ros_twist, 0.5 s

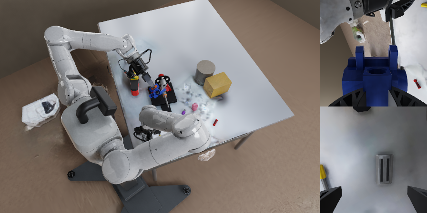R 218 -17 81, -3 13 -99, -86 50 9, 74. L 341 86 316, 7 -86 -51, 33 50 -80, 25. Camera -6 -449 1199, 30 41 -86, 81 -59 0

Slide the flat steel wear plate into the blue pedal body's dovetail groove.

right_twist: {linear: {x: -0.017, y: 0.008, z: -0.020}, angular: {x: -0.10, y: -0.02, z: 0.07}}
right_gripper: {position: 0.075}
left_twist: {linear: {x: -0.002, y: 0.001, z: 0.000}, angular: {x: 0.03, y: -0.30, z: -0.18}}
left_gripper: {position: 0.000}
